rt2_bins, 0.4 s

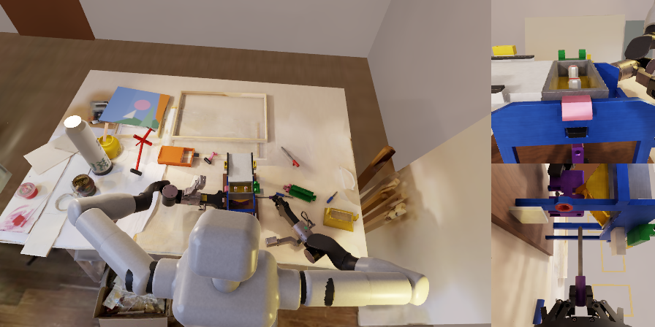R 389 -151 71, 79 61 0, 0 0 100, 12. L 378 26 37, 9 -96 -27, -100 -9 -1, 14. Camera -195 -36 1152, 57 1 -82, 6 -100 3

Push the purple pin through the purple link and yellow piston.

0 128 128 128 128 128 128 253 129 128 128 128 128 128 255
